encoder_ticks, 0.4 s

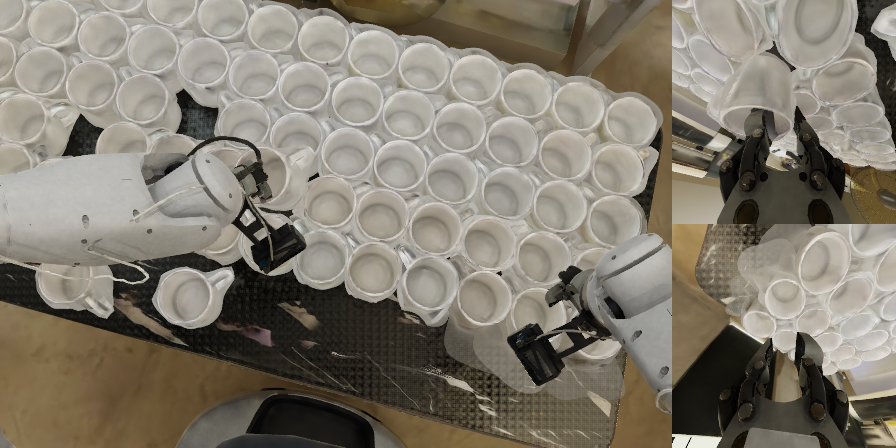R joints 62 -71 -85 -107 -66 -35 -20, 385 -284 207, 0 0 -100, 69 73 0, 30. L joints -32 -48 45 -111 63 -37 -27, 435 197 172, 32 -5 -95, -70 66 -27, 20. Camera 236 8 1144, 18 5 -98, 26 -97 0
2756,1242,1082,829,1296,1652,1821,30,1684,1499,2563,789,2764,1621,1743,20

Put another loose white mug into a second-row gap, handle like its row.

2756,1242,1082,829,1296,1652,1821,31,1692,1491,2581,794,2768,1627,1748,13
